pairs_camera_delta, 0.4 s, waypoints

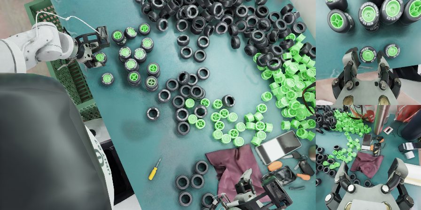R 299 235 763, 69 -32 65, 55 81 -18, 120. L -220 -182 1038, 48 4 87, 26 95 -19, 51. Camera 1029, 0 -20 -98

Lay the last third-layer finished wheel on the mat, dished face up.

L: position x=-6 y=+4 z=+18 rotation rx=+0.0 ry=+0.3 rz=+0.3 grip=-40
